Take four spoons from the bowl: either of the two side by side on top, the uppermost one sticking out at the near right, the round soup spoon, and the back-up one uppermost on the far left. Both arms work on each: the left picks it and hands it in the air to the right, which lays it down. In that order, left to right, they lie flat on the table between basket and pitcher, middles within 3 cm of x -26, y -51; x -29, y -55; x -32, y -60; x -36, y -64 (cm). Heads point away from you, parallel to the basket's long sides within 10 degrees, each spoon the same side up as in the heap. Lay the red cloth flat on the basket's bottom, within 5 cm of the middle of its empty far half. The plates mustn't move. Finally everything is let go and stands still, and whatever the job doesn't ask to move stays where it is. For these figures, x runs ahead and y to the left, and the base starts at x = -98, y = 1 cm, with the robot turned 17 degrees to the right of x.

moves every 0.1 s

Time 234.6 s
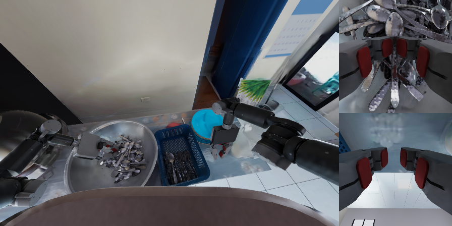C551 R583702318504595469599500513034e590580296 L405709329553584512521500402012e366607261 E500550

hold
hold
hold
hold
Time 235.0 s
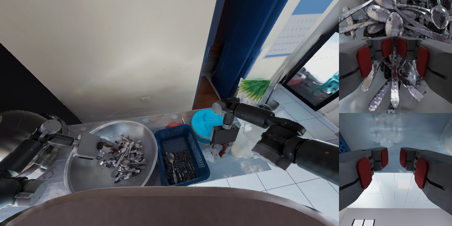C551 R583702318504595469599500513035e590580296 L405709329553584512521500402012e366607261 E500550

hold
hold
hold
hold
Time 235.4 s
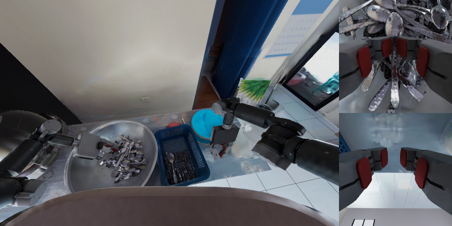C551 R583702318504595469599500513036e590580296 L405709329553584512521500402012e366607261 E500550

L500497500
L500493500
L500488500
L500485501
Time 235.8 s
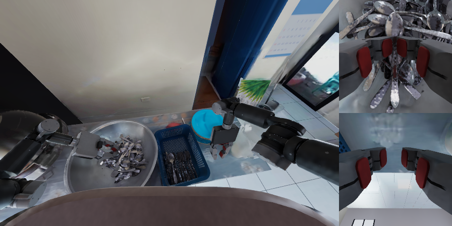C551 R583702318504595469599500513038e590580296 L406706328554584512521500402012e366607260 E500550

L500483501
L499483501
L499485500
L500486500
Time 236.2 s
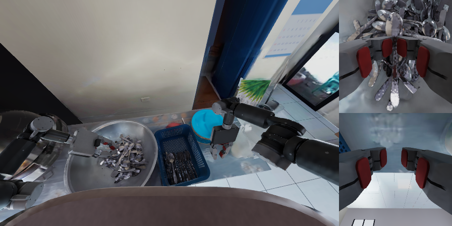C551 R583702318504595469599500513036e590580296 L406698329553584512521500402012e364606259 E500550

L500492500
L499498501
hold
hold
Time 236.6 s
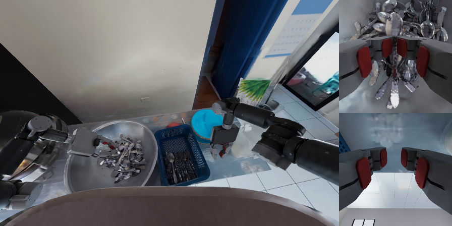C551 R583702318504595469599500513035e590580296 L405697328553584512521500402012e364606259 E500550

hold
hold
hold
hold
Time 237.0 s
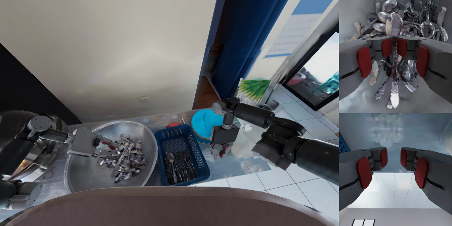C551 R583702318504595469599500513033e590580296 L405697328553584512521500402012e364606259 E500550

hold
hold
hold
hold
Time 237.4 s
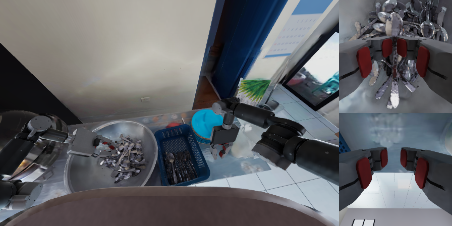C551 R583702318504595469599500513034e590580296 L405697328553584512521500402012e364606259 E500550

hold
hold
hold
hold
